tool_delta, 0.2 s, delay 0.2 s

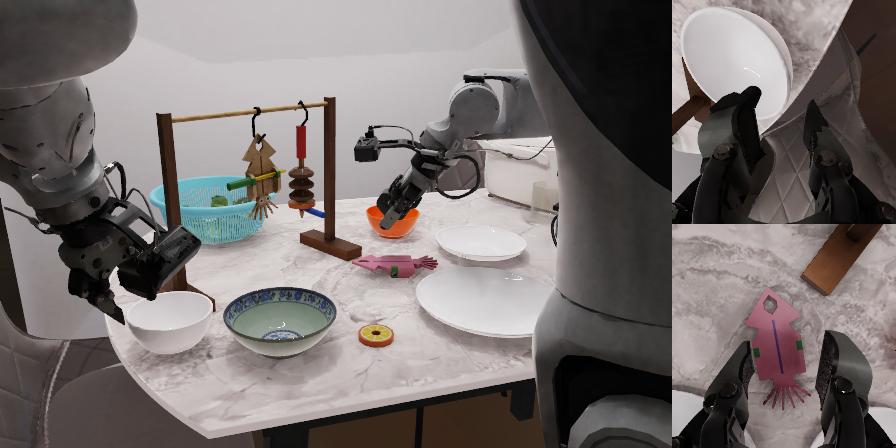R 90 307 935, -53 83 17, 15 -10 98, 51. L -257 315 614, 17 94 30, -45 35 -82, 29. Camera 407, 0 32 95, 100 0 0

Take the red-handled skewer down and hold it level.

R540500486484527512499 L500500500500500500501
